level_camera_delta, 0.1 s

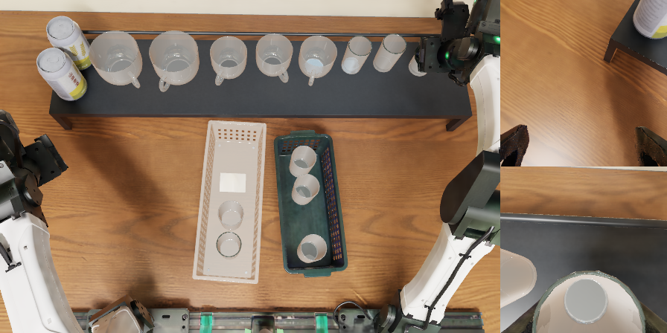R 403 764 507, -4 83 55, 100 0 7, 50. L -373 710 244, -33 77 55, 86 0 52, 70. Camera 928, 3 95 31, 100 -3 0

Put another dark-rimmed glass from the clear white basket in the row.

R498495501501500500486 L500500500500500500499
